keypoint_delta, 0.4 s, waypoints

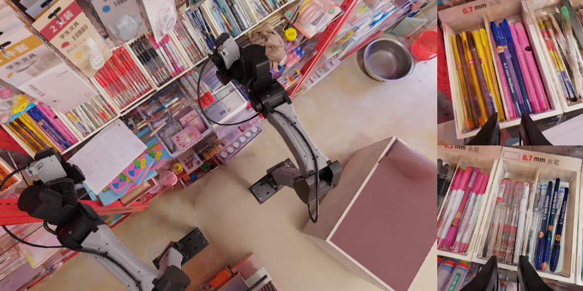R -16 695 438, -68 31 67, 67 -10 73, 17. L -450 702 123, -49 36 80, 87 19 45, 18. Camera 802, 0 98 22, 100 0 0

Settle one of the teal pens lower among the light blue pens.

R497507501498504495497505496 L500501501496499498504501502
